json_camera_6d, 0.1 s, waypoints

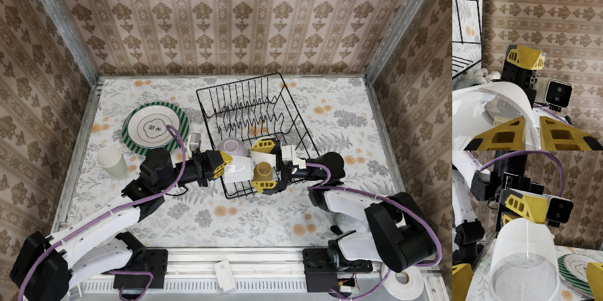R 77 40 812, -99 -6 -11, 2 -93 36, 88. L 4 27 799, 95 -26 20, 2 -57 -82, 6. Camera 992, 0 -49 -87
{"right": {"position": [0.077, 0.040, 0.812], "rotation": [0.121, -0.351, -0.929, 0.020, -0.934, 0.356], "gripper": 0.088}, "left": {"position": [0.004, 0.027, 0.799], "rotation": [-0.326, -0.781, 0.533, 0.022, -0.570, -0.822], "gripper": 0.006}}

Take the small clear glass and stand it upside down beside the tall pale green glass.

{"right": {"position": [0.104, 0.046, 0.835], "rotation": [-0.028, -0.551, -0.834, 0.063, -0.833, 0.549], "gripper": 0.080}, "left": {"position": [-0.039, 0.040, 0.815], "rotation": [-0.346, -0.797, 0.495, 0.094, -0.555, -0.827], "gripper": 0.000}}
